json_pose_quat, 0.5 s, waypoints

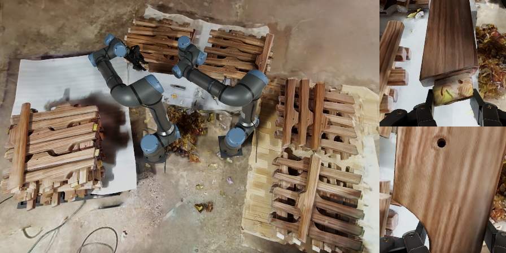R 513 16 285, 0 1 -100, -100 5 0, 64. L 573 296 296, -13 -59 -80, -98 20 1, 45. Camera -421 54 1612, 36 -3 -93, -8 -100 0
{"right": {"position": [0.513, 0.016, 0.285], "rotation": [0.003, -0.688, 0.725, 0.003], "gripper": 0.064}, "left": {"position": [0.573, 0.296, 0.296], "rotation": [0.248, 0.603, -0.733, 0.197], "gripper": 0.045}}

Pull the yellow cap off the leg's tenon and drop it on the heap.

{"right": {"position": [0.513, 0.016, 0.284], "gripper": 0.024}, "left": {"position": [0.577, 0.347, 0.296], "rotation": [0.249, 0.602, -0.733, 0.196], "gripper": 0.005}}
